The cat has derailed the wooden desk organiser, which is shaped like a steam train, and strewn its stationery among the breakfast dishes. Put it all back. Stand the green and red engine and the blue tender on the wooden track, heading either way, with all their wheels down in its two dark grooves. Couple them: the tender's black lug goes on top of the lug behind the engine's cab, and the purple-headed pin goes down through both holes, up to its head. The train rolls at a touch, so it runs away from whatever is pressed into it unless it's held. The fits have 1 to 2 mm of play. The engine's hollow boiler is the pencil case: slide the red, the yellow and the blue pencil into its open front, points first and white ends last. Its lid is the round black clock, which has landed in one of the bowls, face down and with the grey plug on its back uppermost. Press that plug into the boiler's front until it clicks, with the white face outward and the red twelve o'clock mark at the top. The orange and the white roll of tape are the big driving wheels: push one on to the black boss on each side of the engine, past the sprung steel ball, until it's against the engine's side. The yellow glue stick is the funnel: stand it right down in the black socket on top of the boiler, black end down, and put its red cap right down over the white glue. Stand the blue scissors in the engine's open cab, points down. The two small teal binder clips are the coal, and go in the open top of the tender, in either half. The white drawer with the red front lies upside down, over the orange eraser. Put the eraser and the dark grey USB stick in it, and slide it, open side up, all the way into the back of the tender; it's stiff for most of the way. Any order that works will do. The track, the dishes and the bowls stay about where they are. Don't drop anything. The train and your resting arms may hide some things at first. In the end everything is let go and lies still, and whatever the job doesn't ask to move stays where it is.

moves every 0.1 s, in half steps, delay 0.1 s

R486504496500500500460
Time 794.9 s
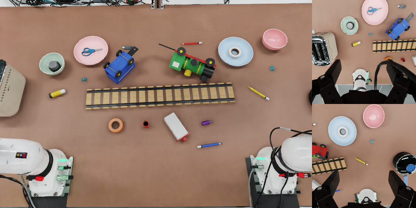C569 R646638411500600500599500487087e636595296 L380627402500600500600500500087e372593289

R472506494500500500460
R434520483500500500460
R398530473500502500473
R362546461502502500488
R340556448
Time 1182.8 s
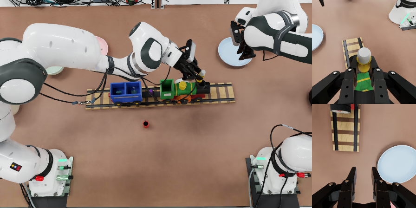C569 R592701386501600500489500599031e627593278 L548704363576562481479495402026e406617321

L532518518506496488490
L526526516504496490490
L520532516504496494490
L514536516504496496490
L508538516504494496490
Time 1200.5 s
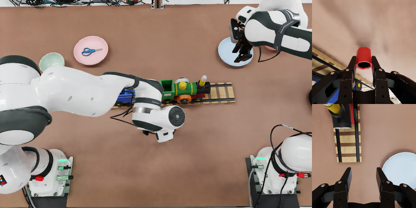C569 R587702385490599497498502600048e627593279 L484751322465592519453501412032e417610297

R396518535463564556500 L502336550474500470490
R392518539457564556500 L497336564472500464490
R390518541451562554500 L499352576470502456490
R388518537447558553500 L509370582468502450490
R386514535439554553500 L517394588467502446490
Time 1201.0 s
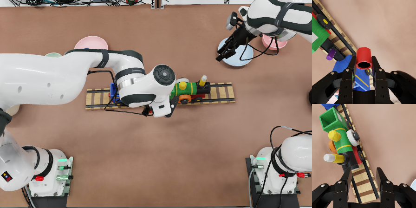C569 R566704388448585488533532589048e628595291 L489721334486599505454498411032e400599292

R386512531435550553500 L525410596465502444490
R388510531431544551500 L533430602465502442490
R390510533427540551500 L541440606467502442490
R390510533423534551500 L545450606469502444490
R390512535421530551500 L553460605469502446490
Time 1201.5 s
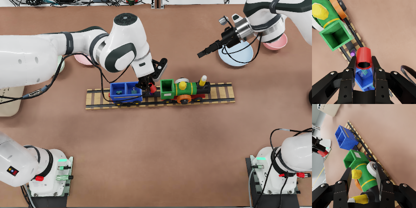C569 R545706390419555481537575555048e628601309 L491706353520597484454495412032e391597293

R388512535420524549500 L559474605467502446490
R388512535420520549500 L561484605465504446490
R400510533426512545500 L561494609465504444490
R412506533434508541500 L561498613465504444490
R436502529450504532500 L561504613465504442490
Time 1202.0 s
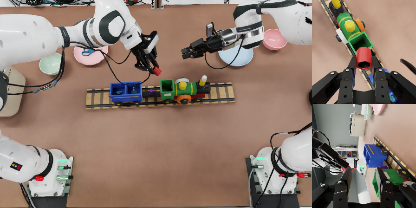C569 R526709393404518477516598509048e627614329 L497702370548582468453493412032e392602307

R456498528462502524500 L561508613465504440490
R476492522478502514500 L561514609467504440490
R490486518486500508500 L559520605467502440490
R496484512492500506500 L555524591471502444490
R500484508494500504500 L549524580475500448490
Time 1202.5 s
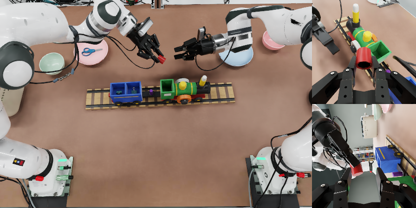C569 R519710396403503476505599491048e627624339 L502707387568557454450489414032e393618328

R500488506494500504500 L541516564482500458490
R500492504494500504500 L536504550486500464490
R500494504 L530490536492500472490
R500498504 L524478526496500478490
L518474518498498482490
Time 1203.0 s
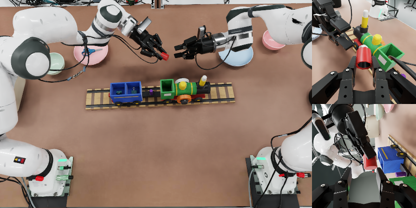C569 R519708397403501476504599489048e627624339 L506714395576540448448488415032e393633341

L514474514500498484490
L512476512498498486490
L510480512500500486490
L506484510500500490490
L504492508500500492490
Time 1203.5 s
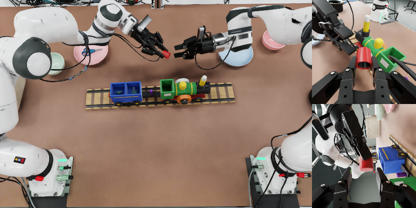C569 R518709397403500476503599488048e628625340 L508711396578536449448491415032e393635341

L504498506
L504502502
L502504500
hold
hold
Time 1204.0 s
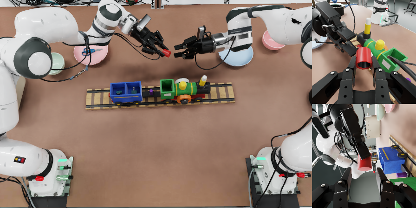C569 R518709397403500476502599488048e628625340 L508711397579534449448492415032e393636342

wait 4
R492502494
R484502492502500502500
R472502490
R462504488
R458508492
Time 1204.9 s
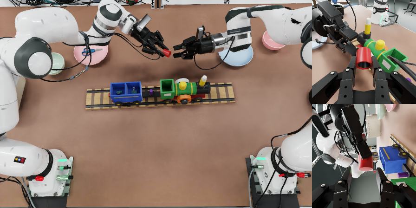C569 R517708396403499475502599488048e627625340 L508711397579534449448492415032e393636342

R456510496
R462512502504506500500
R468512506504506500500
R476512510504506500500
R480512512504506500500
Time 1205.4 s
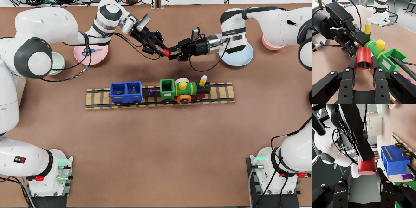C569 R511708393403499474502599488048e625625339 L508711397579534449448492415032e393636342

R484512512502506500500
R486512512502506500500
R488512512502506500500
R490512512502506500500
R490512512504506500500
R490512512504506500500
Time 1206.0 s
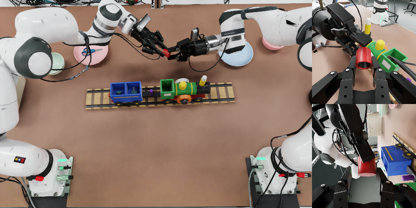C569 R510708393403498475501599488048e625625340 L508711397579534449448492415032e393636342

R490510510
R492508506
R496504504
hold
hold
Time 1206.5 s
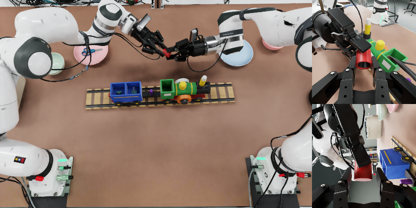C569 R509709395403499477501599490048e624626340 L508710397579534449448492415032e393636342

hold
hold
R502498498500500500460
R502498498500500500460
R502498498500500500460
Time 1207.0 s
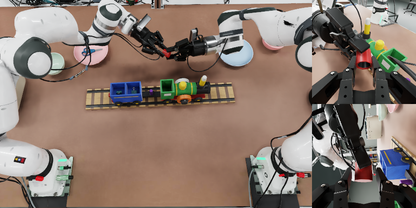C569 R509709395403499477501599490040e624626340 L508710397579534449448492415032e393636342

R502500498500500498468
R502500498500500498468
R502500498500500498468
hold
hold
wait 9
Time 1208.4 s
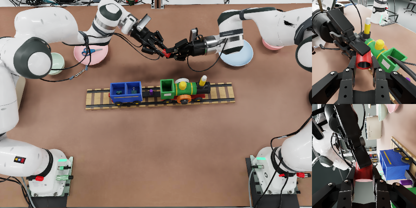C569 R509709395403499477501600490032e624626340 L508710397579534449448492415032e393636342

hold
hold
hold
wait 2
L500500502498500500522
L500500502498500500522
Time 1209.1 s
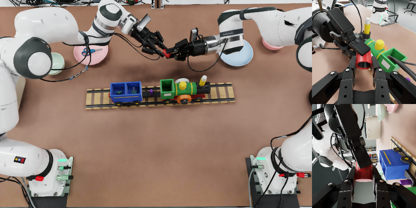C569 R509709395403500477502599490032e624625340 L508710397579534449448492415032e393636342

L500500502500500500522
L500500502500500500515
hold
hold
hold
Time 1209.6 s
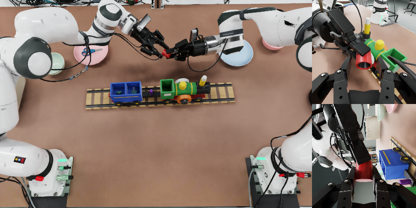C569 R509709395403500478502599490032e624625340 L508710397579534449448492415054e393636342

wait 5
R506490496494498498490 L490496508
R512484492490498494490 L480492514
R526466480480500482490 L456486520500500502500
R542452468470500472490 L436480519500500506500
R560444451458502458490 L402480501502498518500
R575442441453504446490 L376480483502498528500
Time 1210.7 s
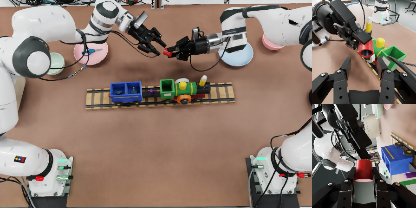C569 R511705393403503477508597477032e625620335 L504709401579536450449492414054e391634342

R585450433447508437490 L352482461504494538500
R589456429445512435490 L337480442506494544500
R589468427445516433490 L327482432508490548500
R589478429445520433490 L323484430508488550500
R589486431447526435490 L323488430510486548500
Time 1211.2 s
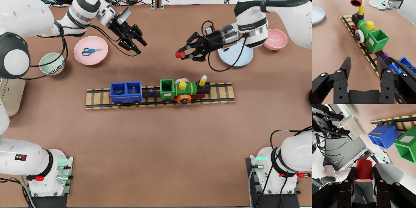C569 R525695383408529475539573443032e626603313 L479706399571554454455483412054e384619332

R589490435447530435490 L327492432510484548500
R589494437449534437490 L329496434512484546500
R589496439451538438490 L331496436512482546500
R583500443457538442490 L333496436514482546500
R579504449461538444490 L333494438514482544500
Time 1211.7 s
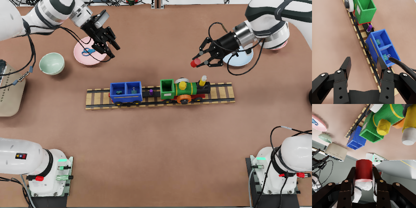C569 R540693371420555475546527415032e627595290 L448704392555575463469477407054e378602312

R564514461472532456490 L337492438516482542500
R550524470480526464490 L341492440516482542500
R532538484490516478490 L361494445514484536500
R520550494494510486490 L380494449514486530500
R508550502498504492490 L414498459510488522500
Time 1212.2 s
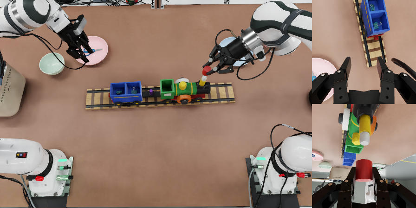C569 R550695363431568477534502406032e626593277 L421702385539589474484479404054e375594294

R502546506 L436502467508492516500
R496532510 L462506476506496510500
R492520512 L478508482504498508500
R490512514 L486508486
R490506514 L490506488
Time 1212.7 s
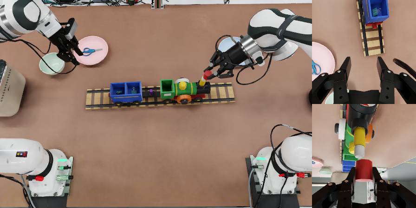C569 R552702362433571477531498405032e626593278 L410701381532593480491482402054e374592284

R490504512 L492506488
R492500512 L492504488
R494498512 L494504490
R498498508 L496500492
R500498504 L498498494
